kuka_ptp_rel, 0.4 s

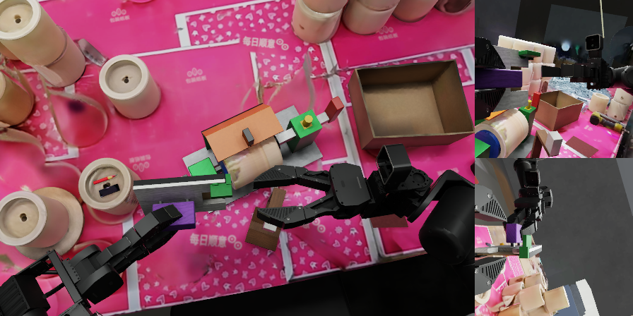R joints 23 -35 -9 -141 -55 32 50, 296 -34 368, 16 99 4, 94 -14 -32, 50. L joints 44 63 33 -136 -9 -33 -25, 301 118 362, 41 -89 -22, -31 9 -95, 24. Camera 213 28 1021, 24 -6 -97, -25 -97 0

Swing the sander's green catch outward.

R: PTP_REL {A1 -0.78, A2 0.07, A3 1.23, A4 0.13, A5 0.61, A6 -0.02, A7 -0.30}
R: GRIP(2.0)
L: GRIP(0.0)
